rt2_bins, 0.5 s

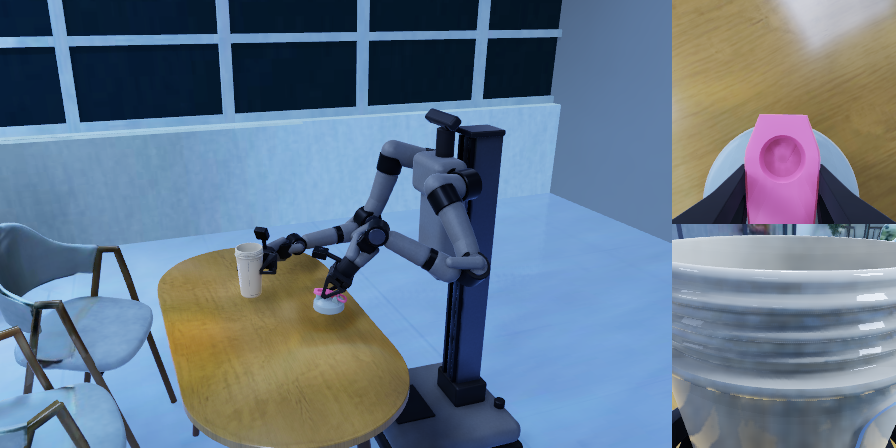R 682 -5 133, 60 80 0, 80 -60 1, 76. L 498 208 125, 54 -28 -80, -45 -90 1, 33. Base. Camera 942 1688 900, -29 -89 -34, -95 31 0

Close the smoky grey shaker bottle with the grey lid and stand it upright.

0 118 124 132 127 130 145 158 137 104 165 121 129 92 255 128 128 128
